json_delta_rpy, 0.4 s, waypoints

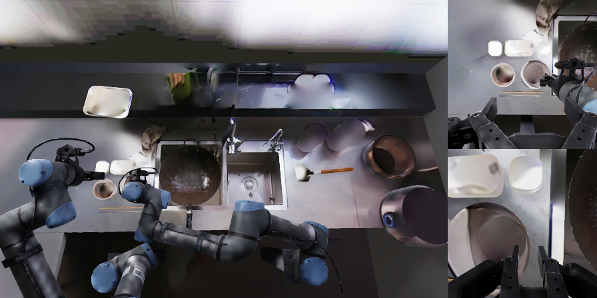R 400 357 85, 21 13 -97, 0 -99 -13, 27. L 389 465 431, 18 -1 -98, 0 -100 1, 88. Camera 169 -23 1413, 32 -4 -95, -2 -100 3

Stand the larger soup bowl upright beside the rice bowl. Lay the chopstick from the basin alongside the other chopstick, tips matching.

{"right": {"position": {"x": -42.5, "y": -82.5, "z": 64.0}, "rotation": {"roll": 0.1, "pitch": 0.0, "yaw": 0.0}, "grip": 0.34}, "left": {"position": {"x": -0.1, "y": 0.0, "z": 0.1}, "rotation": {"roll": 0.1, "pitch": 0.0, "yaw": -0.1}}}
